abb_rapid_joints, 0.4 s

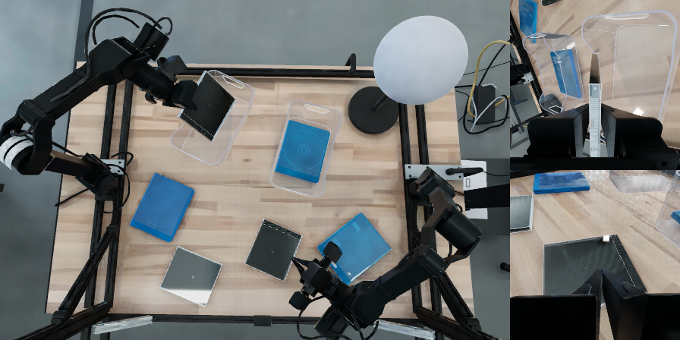R joints 48 123 80 -39 56 78, -207 -86 77, 50 68 -54, 82 -58 2, 0. L joints 53 86 69 -57 39 -19, 178 192 195, -21 -63 -74, 32 67 -67, 10. Camera -146 25 1012, 20 0 -98, 2 -100 0
T_ROB_R: MoveAbsJ [47.8,123.1,80.0,-38.9,56.2,78.0], vmax, fine, tool0;
T_ROB_R: g_MoveTo 0.0;
T_ROB_L: MoveAbsJ [53.3,86.0,68.9,-57.0,39.4,-18.8], vmax, fine, tool0;
T_ROB_L: g_MoveTo 10.2;

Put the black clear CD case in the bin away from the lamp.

T_ROB_R: MoveAbsJ [50.2,123.5,79.3,-41.0,57.4,82.8], vmax, fine, tool0;
T_ROB_L: MoveAbsJ [42.9,89.5,62.9,-44.9,27.5,-28.0], vmax, fine, tool0;
T_ROB_L: g_MoveTo 0.0;
